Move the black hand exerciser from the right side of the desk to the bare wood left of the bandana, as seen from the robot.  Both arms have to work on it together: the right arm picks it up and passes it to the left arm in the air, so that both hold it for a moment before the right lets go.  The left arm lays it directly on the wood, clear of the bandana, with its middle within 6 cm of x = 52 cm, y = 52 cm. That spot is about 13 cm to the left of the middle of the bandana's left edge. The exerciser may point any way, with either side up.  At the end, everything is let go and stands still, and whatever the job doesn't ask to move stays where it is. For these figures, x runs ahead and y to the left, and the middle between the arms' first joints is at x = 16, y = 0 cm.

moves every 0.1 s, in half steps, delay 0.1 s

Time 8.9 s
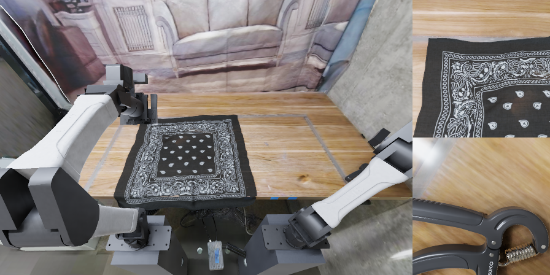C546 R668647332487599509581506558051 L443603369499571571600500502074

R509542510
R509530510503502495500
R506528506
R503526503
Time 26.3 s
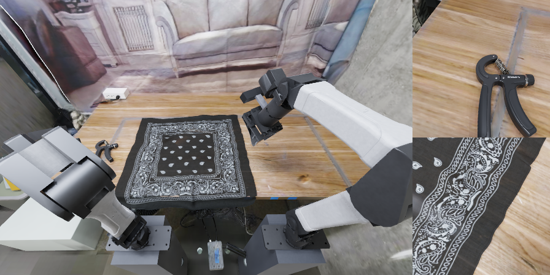C546 R546613354477591535586502551051 L378632346479560577596496529051

L503470503504504505500
L501470504504504505500
L499468504504504507500
L497470503504502507500
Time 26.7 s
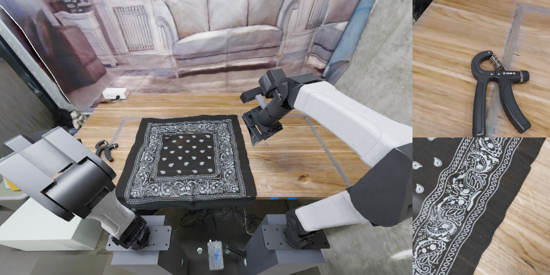C546 R546613354477591535586502551051 L379631346481560578596496527051

L497478503502502506500
L498490501
hold
L502506499
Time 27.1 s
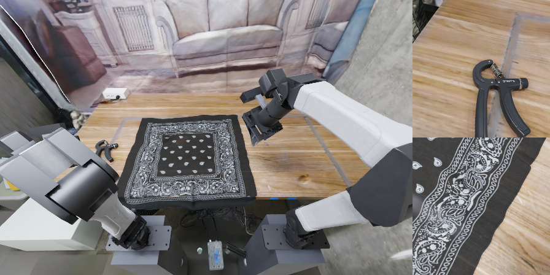C546 R546613354477591535586502551051 L378628347479558579596498526051

L502506499
L500504500
hold
L500504500
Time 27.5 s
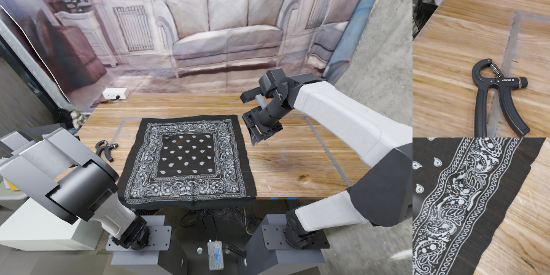C546 R546613354477591535586502551051 L379628347480559578596498526051

hold
hold
hold
hold
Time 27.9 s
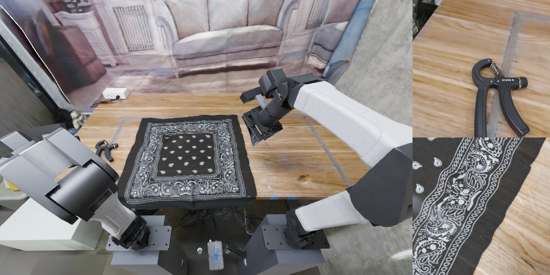C546 R546613354477591535586502551051 L379628347480559578596498526051

hold
hold
hold
hold
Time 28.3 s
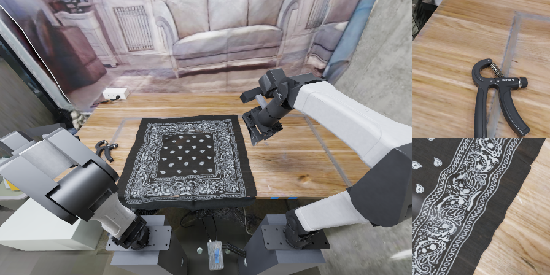C546 R546613354477591535586502551051 L379628347480559578596498526051

hold
hold
hold
hold
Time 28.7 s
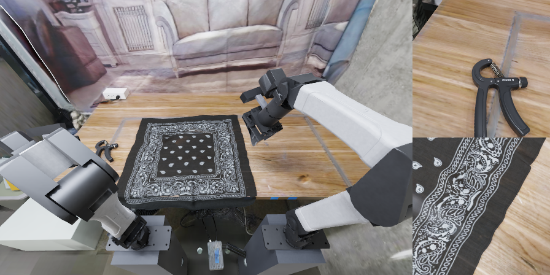C546 R546613354477591535586502551051 L379628347480559578596498526051

done
